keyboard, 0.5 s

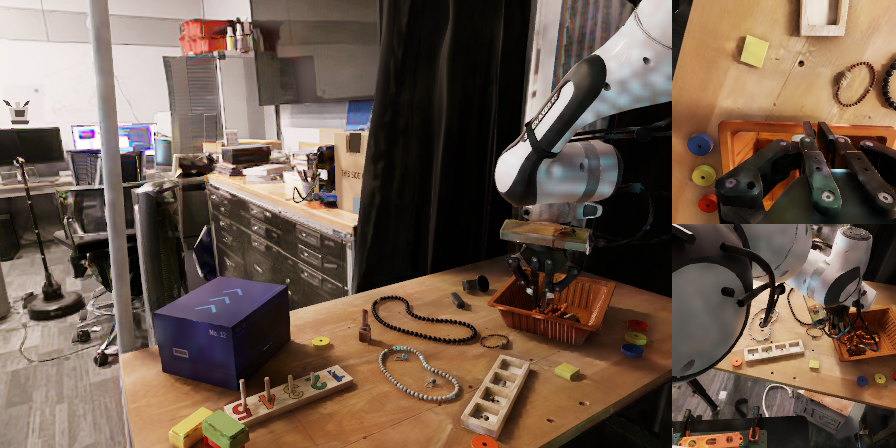R 385 369 794, 0 100 2, -82 -1 58, 6. Camera 466, -1 25 97, 100 3 0

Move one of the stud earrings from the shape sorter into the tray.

> d30 f33 w32 x6
